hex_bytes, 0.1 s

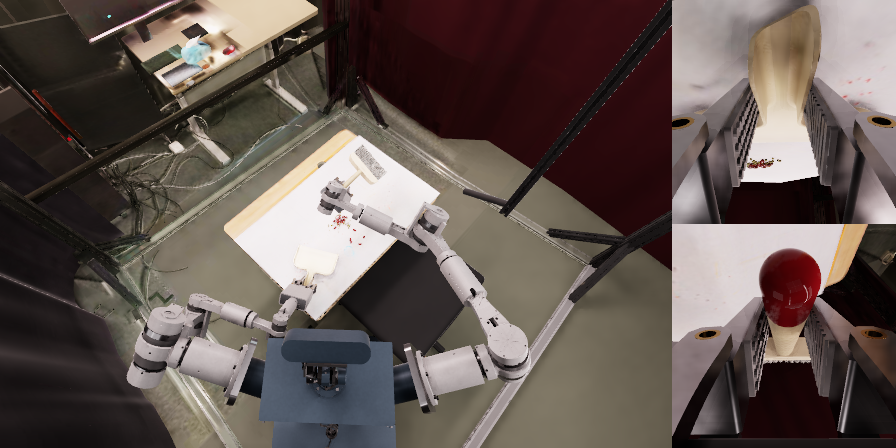R 18 1126 752, 19 69 70, -66 -45 61, 21. L -128 1346 452, 17 75 63, -96 -1 27, 25. Camera 1373, -1 89 46, 100 1 0

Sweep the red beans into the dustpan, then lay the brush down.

8038067FA800800800FFF800800800800800800FFF
